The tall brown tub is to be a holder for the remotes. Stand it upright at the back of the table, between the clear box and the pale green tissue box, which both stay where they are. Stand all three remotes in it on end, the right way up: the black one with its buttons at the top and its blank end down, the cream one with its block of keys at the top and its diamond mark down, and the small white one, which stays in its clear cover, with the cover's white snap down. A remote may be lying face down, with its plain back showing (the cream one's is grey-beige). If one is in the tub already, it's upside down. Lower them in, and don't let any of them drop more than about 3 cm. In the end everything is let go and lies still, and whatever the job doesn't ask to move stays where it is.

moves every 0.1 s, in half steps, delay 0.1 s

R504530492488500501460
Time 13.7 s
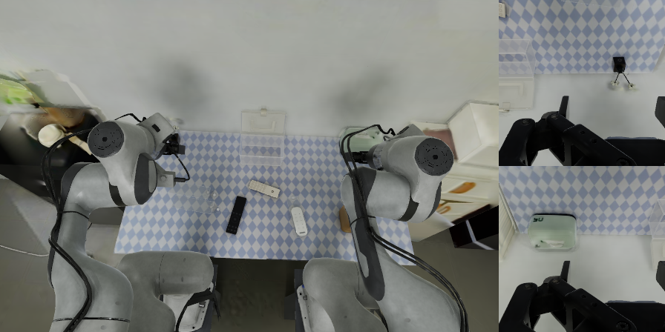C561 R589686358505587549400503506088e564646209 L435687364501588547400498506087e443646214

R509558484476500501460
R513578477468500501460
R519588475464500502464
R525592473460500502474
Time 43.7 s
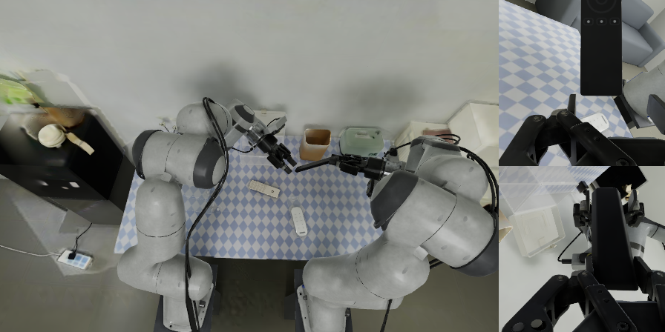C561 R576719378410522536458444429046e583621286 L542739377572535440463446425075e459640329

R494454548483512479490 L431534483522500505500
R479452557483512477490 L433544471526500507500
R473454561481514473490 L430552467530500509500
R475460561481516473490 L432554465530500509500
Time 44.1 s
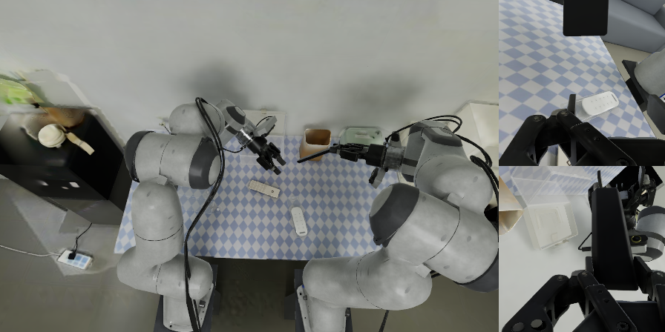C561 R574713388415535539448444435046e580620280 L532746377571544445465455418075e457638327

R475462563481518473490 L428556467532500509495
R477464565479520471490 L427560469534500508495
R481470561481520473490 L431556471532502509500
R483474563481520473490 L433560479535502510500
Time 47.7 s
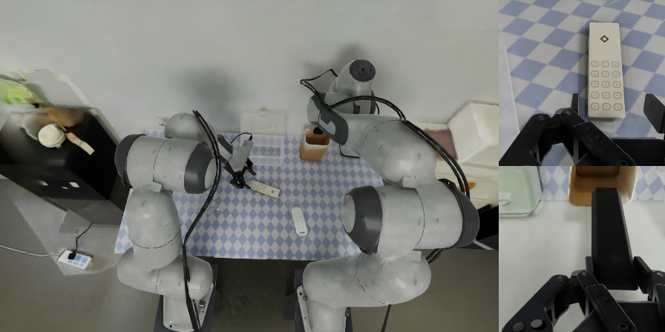C561 R576712429502592540400500504046e571621289 L505778380561576478466500406069e456634323

hold
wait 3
R500530500
R502560502502502500490
R502566500
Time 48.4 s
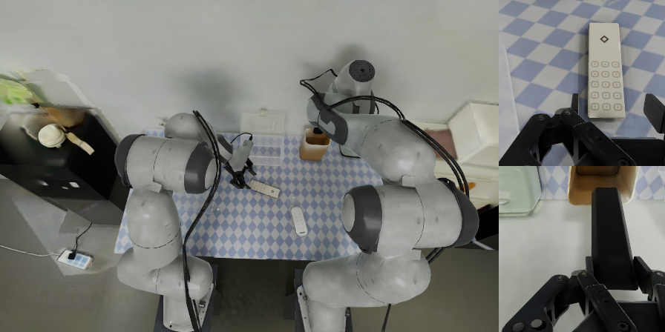C561 R576714430502591541400500504046e571621291 L505778380561576478466500406069e456634323

R502584498
R502590496
R502586494
R502590494
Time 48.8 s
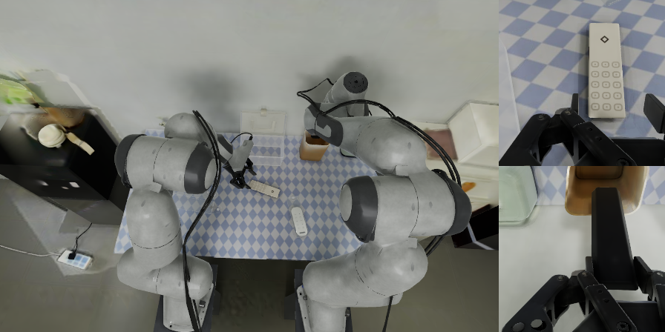C561 R576726431502591541400500504046e571623297 L505778380561576478466500406069e456634323

R502590496
R502586496
R502578496
R504566496
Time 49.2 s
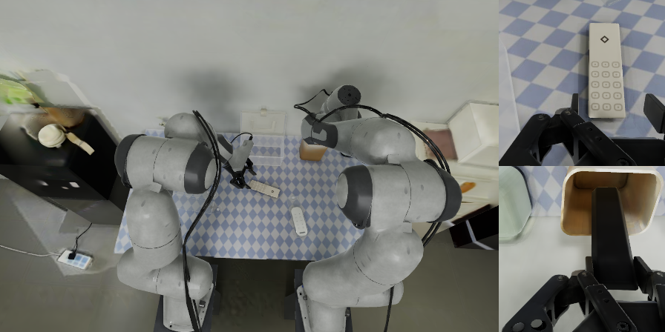C561 R576739431502591541400500504046e571626304 L505778380561576478466500406069e456634323

R504554494
R504542494
R504528492
R504522492
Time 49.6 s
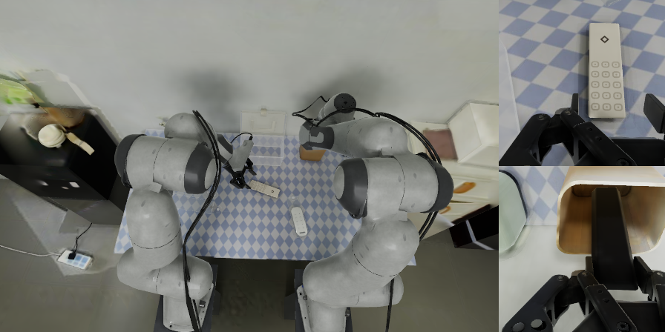C561 R576747432502591541400500504046e572628309 L505778380561576478466500406069e456634323

R506518492
R506518490
R506520490
R506518490
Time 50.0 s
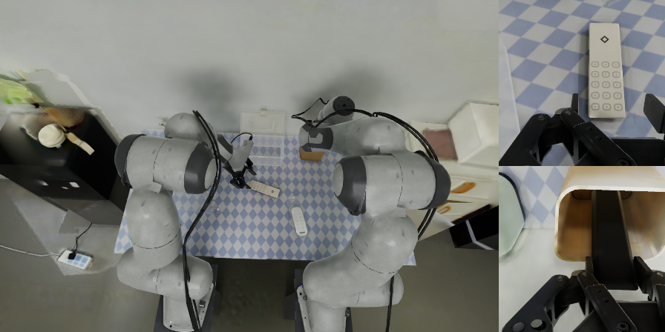C561 R576750432502591541400500504046e572629310 L505778380561576478466500406069e456634323

R504518490
R504516490
R506510490
R506506490
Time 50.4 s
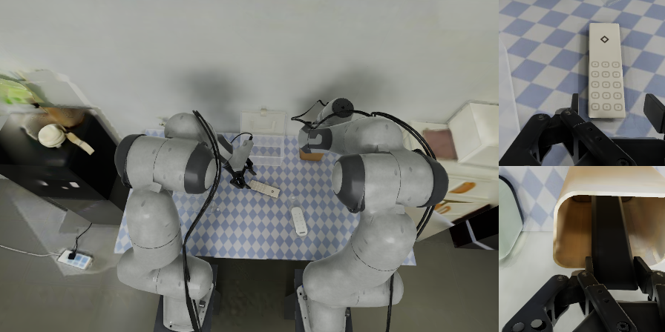C561 R576752432502591541400500504046e572630312 L505778380561576478466500406069e456634323

R505504488
R505504488
R505504488
R505504488
R505504488
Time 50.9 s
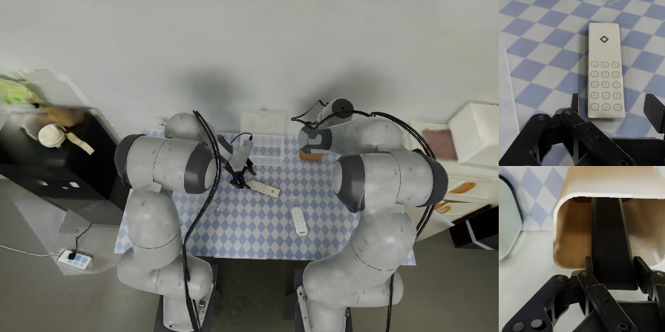C561 R576752432502591541400500505046e572630312 L505778380561576478466500406069e456634323

R504504490
R502500492
R502498494
R502498494
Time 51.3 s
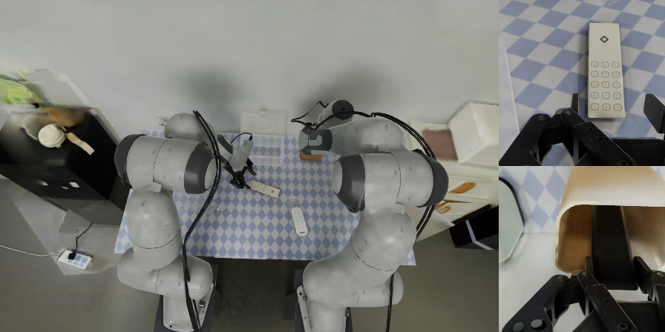C561 R576752431502591541400500505046e572630312 L505778380561576478466500406069e456634323

R502498494
R500498496
hold
hold
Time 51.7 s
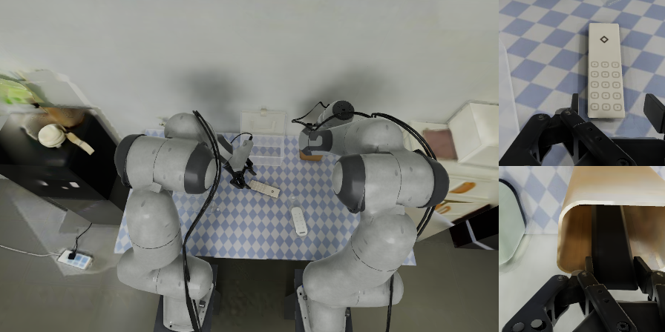C561 R577752431502591541400500505046e572630311 L505778380561576478466500406069e456634323

hold
hold
hold
hold
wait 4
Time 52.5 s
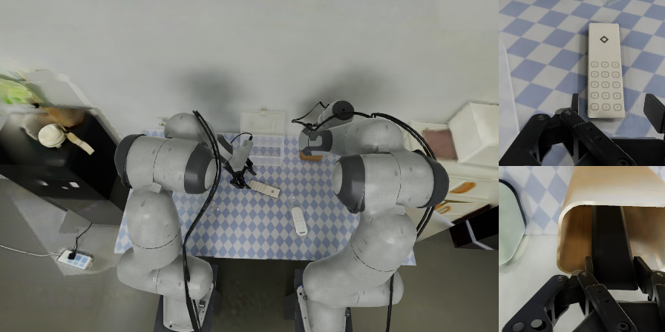C561 R576752430502591541400500505046e572630311 L505778380561576478466500406069e456634323

hold
hold
hold
R500498504502500500514 L504520500
R500500502502500500511 L508538500
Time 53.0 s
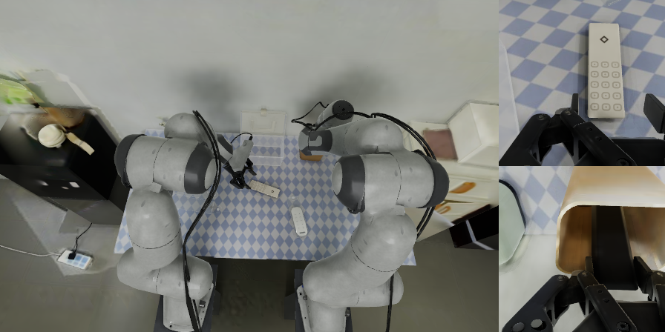C561 R576752430502591541400500505046e572629311 L505778380561576478466500406069e456634323

R502472492500500500511 L510544500
R503444482500500500505 L510546502
R505420472 L508544504
R505434472 L506534508
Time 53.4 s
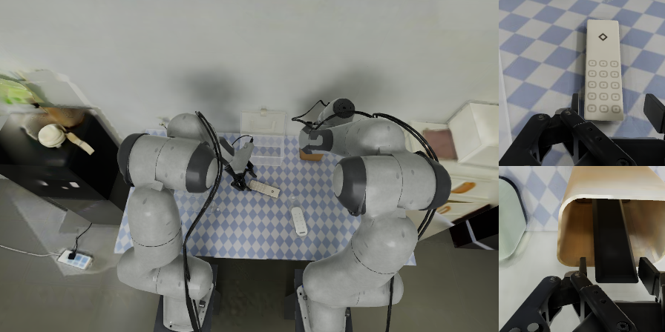C561 R576748430502591541400501505057e572628309 L506781378560576477467498406069e456635324

R520438461 L507528512504504498500
R538446454496500500500 L507524514504504498500
R546452454494498500500 L507522516504504498500
R560454453492498502500 L507522516504504498500
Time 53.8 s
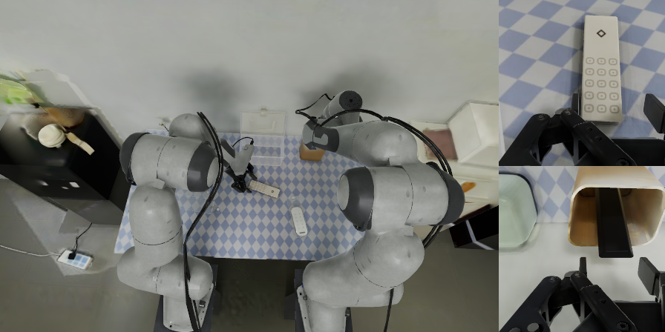C561 R580736426503591540400501506057e572624299 L506783378560577477467498406069e457636325

R568456455492498502500 L507520516504504496500
R572460457492498502500 L507520516504504496500
R576466456492496502500 L507520516504504496500
R578472458490496504500 L507520516504504496500
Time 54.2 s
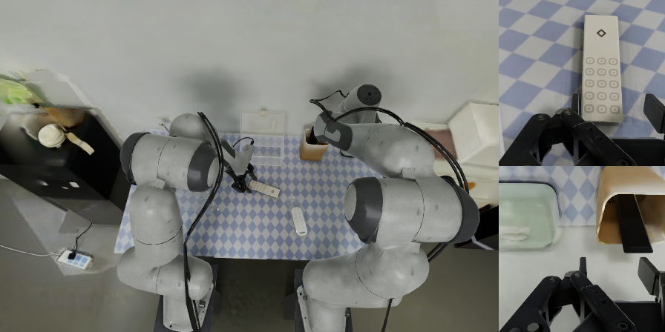C561 R589729421503593537400501506057e573622292 L506783378560577477466498406069e457637326

R582474462490496504500 L505518514
R561482475492496504500 L504514510
R561480479494496502500 L502508508502500500460
R563478481494496502500 L500500504502500500460
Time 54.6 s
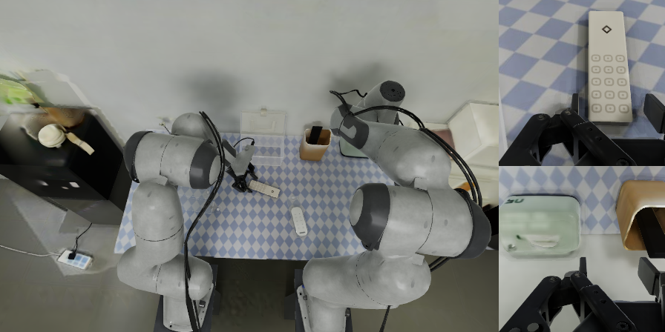C561 R602725414503595532400501506057e574620287 L507786379561576477465500406067e457639328

R575474479492496504500 L498496500500500500460
R561480485494496504500 L498494496500500500460
R565478485494496504500 L496498494500500500460
R567478483492496504500 L496498494500500500460
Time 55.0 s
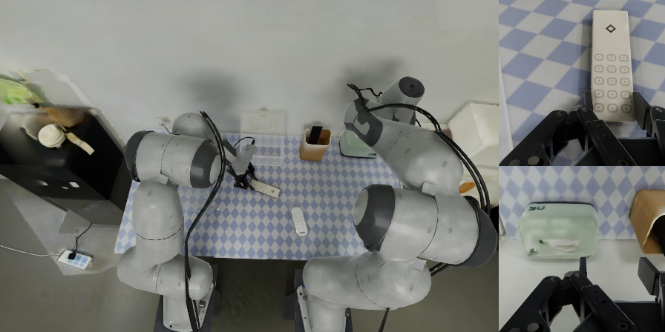C561 R612721410502596528400501506057e576620285 L507786380561576478465500406045e457639328

R575474481492496504500 L496498494500500500460
R561478487494496504500 L496498494500500500460
R565478487494496504500 L496498494
R563478487494496504500 L496498494
